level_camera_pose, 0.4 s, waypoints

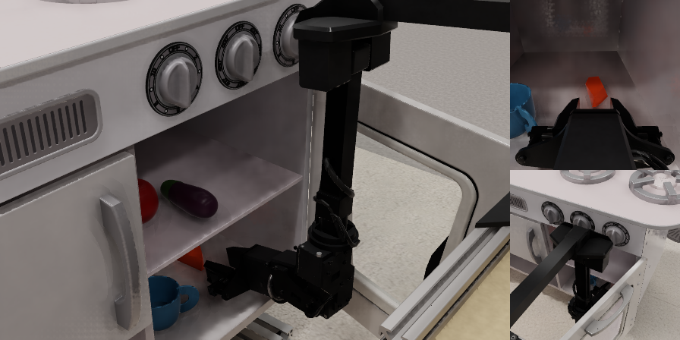R -37 480 614, -69 24 68, 70 -1 71, 33. Camera 510, 0 49 87, 100 0 0
R491620404431524568570499571033

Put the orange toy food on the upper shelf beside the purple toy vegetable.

R490621405433523570572499570034
